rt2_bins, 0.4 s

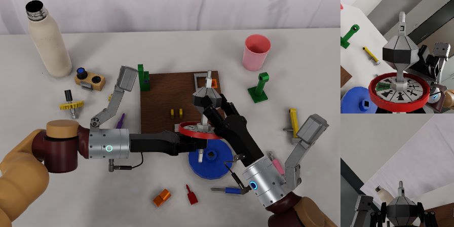R 545 -65 182, 86 47 20, 48 -59 -65, 54. L 489 -35 120, 3 -98 -17, -67 -15 73, 20. Camera 172 42 774, 51 -3 -86, -6 -100 0

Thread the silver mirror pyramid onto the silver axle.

0 121 129 122 128 128 128 70 128 128 128 128 128 128 255
